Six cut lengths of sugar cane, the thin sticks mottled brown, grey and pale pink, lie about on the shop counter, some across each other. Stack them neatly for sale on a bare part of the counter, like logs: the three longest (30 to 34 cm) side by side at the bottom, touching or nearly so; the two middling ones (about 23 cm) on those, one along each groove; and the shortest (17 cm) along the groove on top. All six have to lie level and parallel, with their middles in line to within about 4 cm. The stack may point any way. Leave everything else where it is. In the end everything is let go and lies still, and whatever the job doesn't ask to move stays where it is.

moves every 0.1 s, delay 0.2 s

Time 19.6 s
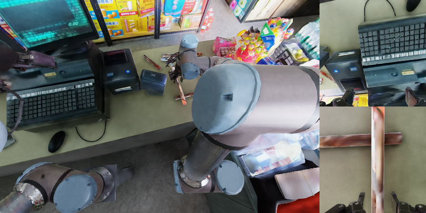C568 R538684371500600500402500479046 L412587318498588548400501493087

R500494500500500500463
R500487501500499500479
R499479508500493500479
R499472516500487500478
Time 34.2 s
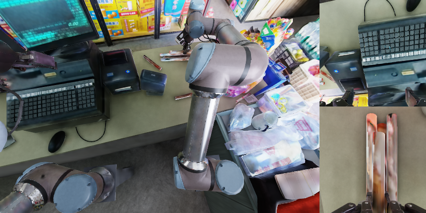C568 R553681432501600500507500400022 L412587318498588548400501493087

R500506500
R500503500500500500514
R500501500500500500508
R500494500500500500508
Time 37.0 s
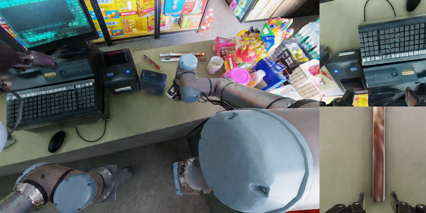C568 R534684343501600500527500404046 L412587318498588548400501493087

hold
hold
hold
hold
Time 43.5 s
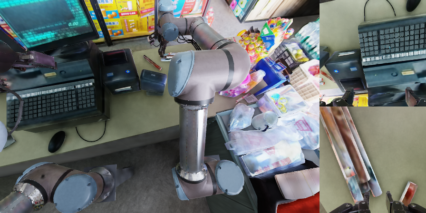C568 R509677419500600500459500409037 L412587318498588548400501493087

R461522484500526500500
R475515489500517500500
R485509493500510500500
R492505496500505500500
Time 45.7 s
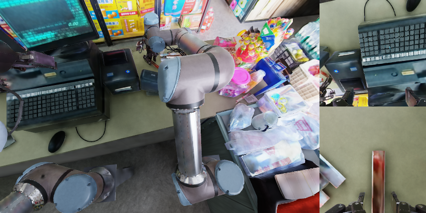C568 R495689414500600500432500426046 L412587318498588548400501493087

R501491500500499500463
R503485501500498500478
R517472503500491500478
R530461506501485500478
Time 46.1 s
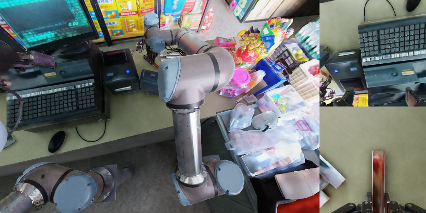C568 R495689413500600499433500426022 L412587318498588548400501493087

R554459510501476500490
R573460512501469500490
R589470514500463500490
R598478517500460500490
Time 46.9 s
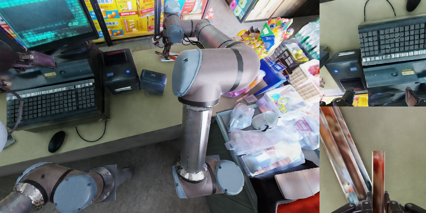C568 R526676419500600499475499403022 L412587318498588548400501493087

R571500531500474500490
R555501525500480500490
R536501517500487500490
R522501510500492500490
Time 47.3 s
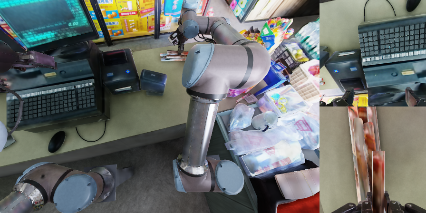C568 R547675428500600500502500400022 L412587318498588548400501493087

R513500505500496500490
R507500503
R504500502
R503500501
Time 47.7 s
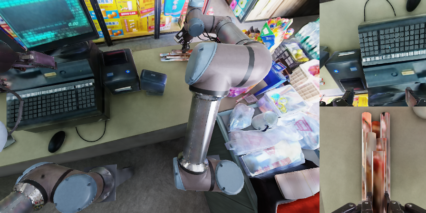C568 R551675429500600500507500400022 L412587318498588548400501493087

R502500501
hold
hold
hold
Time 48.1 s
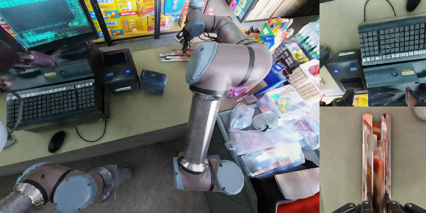C568 R551675430500600500508500400022 L412587318498588548400501493087

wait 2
R499506500
R499511500
R499512500
R499512499
R499509499
R499506499
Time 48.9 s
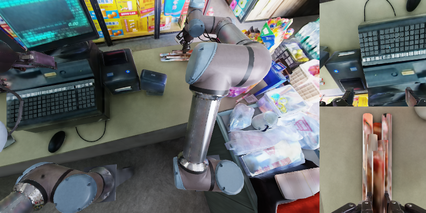C568 R551677430500600500507500400022 L412587318498588548400501493087

R499503499500500500514
R499502499500500500508
R499496499500500500508
R499490500500500500508
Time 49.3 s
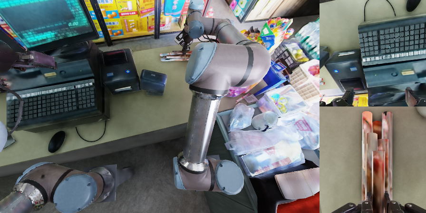C568 R551679430500600500507500400022 L412587318498588548400501493087

R499474500500500500508
R499458500
R500436496501500500540
R501421491501499500540
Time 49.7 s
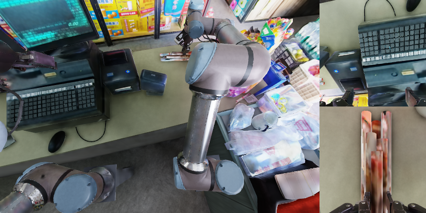C568 R551676429500600499507499400029 L412587318498588548400501493087

R502413480501499500540
R503409471501499500540
R505418465500500500540
R506428461500500500533
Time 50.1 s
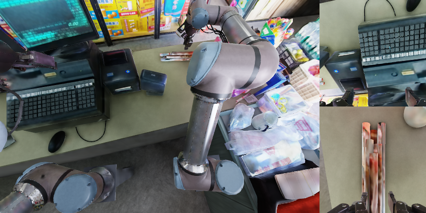C568 R551659426500600500508500400054 L412587318498588548400501493087

R505447465500500500518
R504462472500500500518
R503476481500500500514
R502485489500500500505
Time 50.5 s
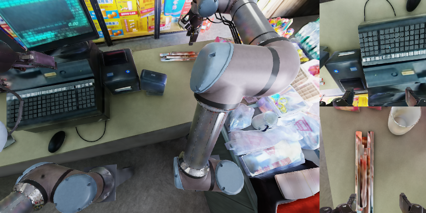C568 R552643418500600500508500400082 L412587318498588548400501493087

R502491494
R501493497
R501495498
R501496499
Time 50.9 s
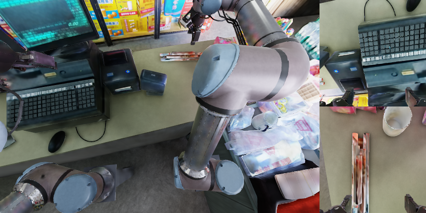C568 R552641415500600499508499400087 L412587318498588548400501493087

R501496499
R501497499
hold
hold
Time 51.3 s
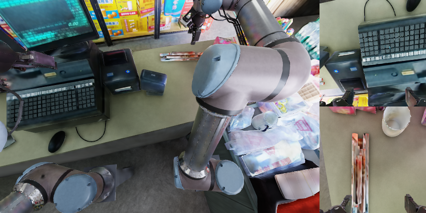C568 R553640415500600499508499400087 L412587318498588548400501493087

hold
hold
hold
hold
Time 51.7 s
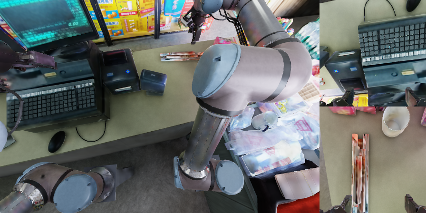C568 R553639415500600500508500400087 L412587318498588548400501493087

hold
hold
hold
hold
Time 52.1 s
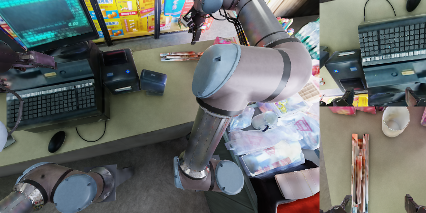C568 R553639415500600500508500400087 L412587318498588548400501493087

hold
hold
hold
hold
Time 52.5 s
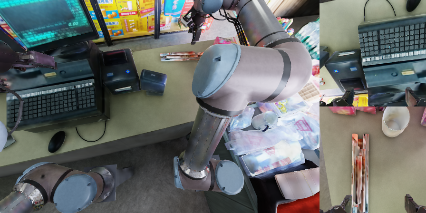C568 R553639415500600500508500400087 L412587318498588548400501493087

hold
hold
hold
hold
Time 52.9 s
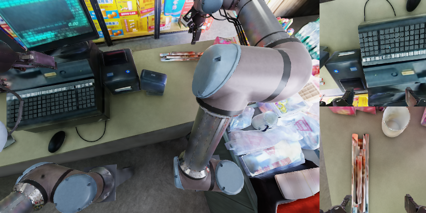C568 R553639415500600500508500400087 L412587318498588548400501493087

done
